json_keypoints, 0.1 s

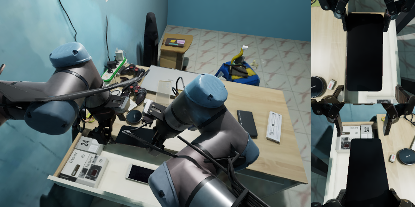R 410 76 232, 2 39 -92, 100 -4 0, 74. L 405 201 243, 0 -19 -98, -100 2 0, 88. Camera 151 7 762, 61 15 -78, 24 -97 1
{"right": {"points": [407.7, 30.0, 343.0, 362.4, 78.1, 232.2, 456.7, 74.7, 232.4]}, "left": {"points": [404.9, 223.4, 360.4, 350.8, 202.3, 242.4, 458.3, 199.8, 242.6]}}

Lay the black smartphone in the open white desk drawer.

{"right": {"points": [407.8, 30.4, 343.4, 370.7, 78.1, 232.7, 448.8, 75.3, 232.9]}, "left": {"points": [372.8, 271.8, 407.4, 318.6, 257.2, 288.5, 426.2, 254.6, 288.4]}}
